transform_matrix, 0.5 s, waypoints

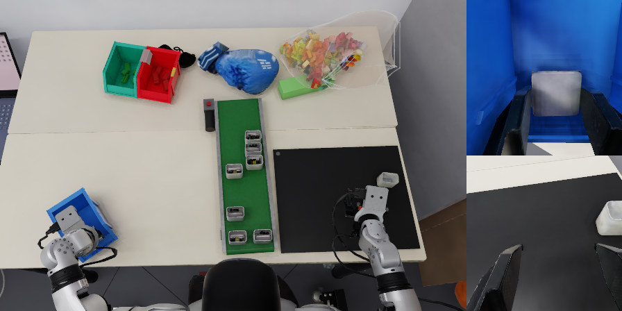R 311 -317 78, 83 -11 -54, -14 -99 -1, 61. L 201 394 23, 21 19 -96, 60 -80 -3, 37. Camera 30 8 1008, 39 1 -92, 0 -100 -1
right matrix: 0.536 -0.138 0.833 0.311 -0.080 -0.990 -0.112 -0.317 0.841 -0.006 -0.542 0.078; gripper: 0.061
left matrix: 0.775 0.598 0.205 0.201 0.567 -0.801 0.191 0.394 0.279 -0.032 -0.960 0.023; gripper: 0.037

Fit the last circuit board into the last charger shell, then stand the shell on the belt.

right matrix: 0.558 -0.269 0.785 0.324 -0.160 -0.963 -0.216 -0.406 0.814 -0.005 -0.581 0.073; gripper: 0.063
left matrix: 0.617 0.591 0.519 0.212 0.460 -0.806 0.372 0.389 0.638 0.009 -0.770 0.084; gripper: 0.022
